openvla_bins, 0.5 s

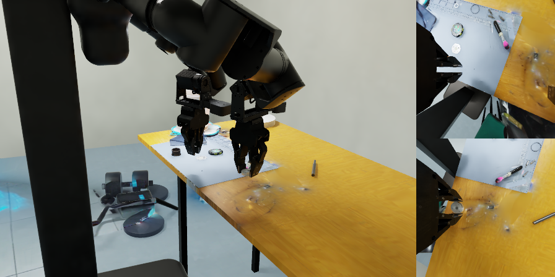R 103 81 1009, 0 94 33, 71 24 -67, 31. L -45 34 1190, -1 94 33, -65 25 -72, 14. Camera 490, 0 -94 -33

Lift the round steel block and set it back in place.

128 128 128 128 128 128 48 142 146 123 128 128 128 33
